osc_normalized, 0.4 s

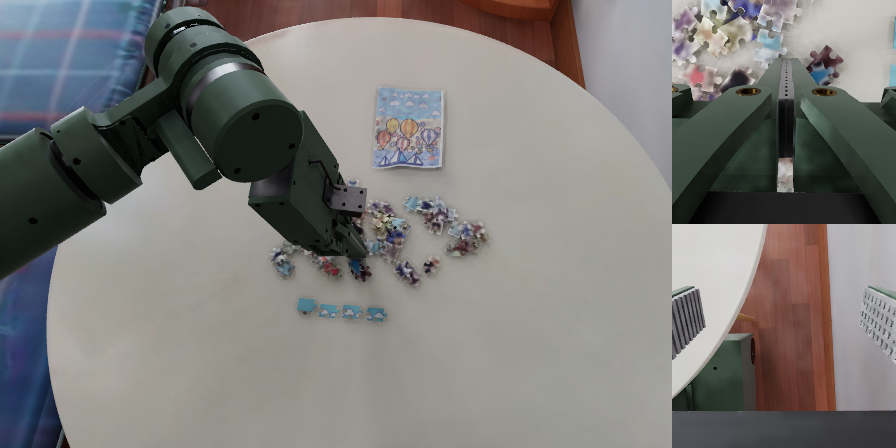R 321 -433 131, 32 1 -95, -2 -100 -2, 85. L 513 -8 20, 1 -29 -96, -100 -1 -1, 0. Camera 279 -48 604, 41 10 -91, 12 -99 -6

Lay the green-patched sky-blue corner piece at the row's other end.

[0.000, 0.000, 0.000, 0.000, 0.000, 0.000, -1.00, -0.011, 0.016, -0.001, 0.000, 0.000, 0.000, 1.00]
